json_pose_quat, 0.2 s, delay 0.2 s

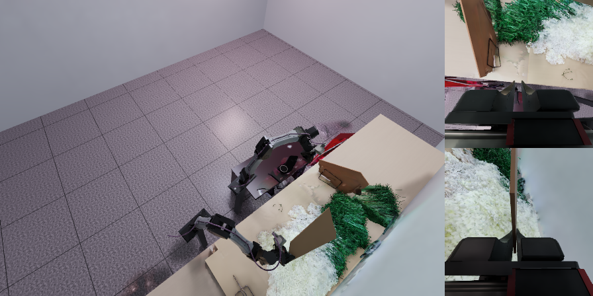R 535 36 144, 49 86 -14, 66 -26 70, 5. L 275 566 246, 81 -4 -58, -4 -100 1, 14. Camera 378 -354 1431, -41 40 -82, 70 72 0
{"right": {"position": [0.535, 0.036, 0.144], "rotation": [0.088, -0.455, -0.601, -0.651], "gripper": 0.005}, "left": {"position": [0.275, 0.566, 0.246], "rotation": [0.014, 0.889, -0.015, 0.457], "gripper": 0.014}}

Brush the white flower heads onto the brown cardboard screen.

{"right": {"position": [0.535, 0.035, 0.160], "rotation": [0.086, -0.445, -0.599, -0.660], "gripper": 0.000}}
